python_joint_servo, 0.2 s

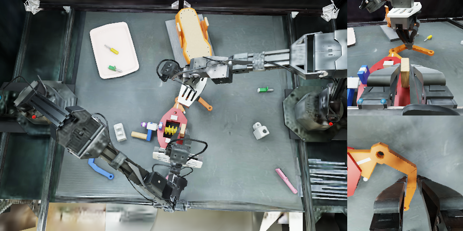R joints -7 21 5 -2 64 22, 50 -53 43, 3 -4 -100, 89 -46 4, 13. L joints -33 51 -23 66 102 -125, -86 -10 80, 95 -18 -25, -18 -98 0, 14. Camera -284 22 937, 28 0 -96, 2 -100 1
right.servo_j([-0.122, 0.369, 0.095, -0.031, 1.118, 0.384])
right.gripper.move(0.013)
left.servo_j([-0.582, 0.883, -0.397, 1.152, 1.788, -2.181])
left.gripper.move(0.014)

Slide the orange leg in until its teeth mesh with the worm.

right.servo_j([-0.054, 0.384, 0.076, -0.020, 1.115, 0.420])
right.gripper.move(0.000)
left.servo_j([-0.563, 0.887, -0.400, 1.160, 1.787, -2.177])
left.gripper.move(0.000)
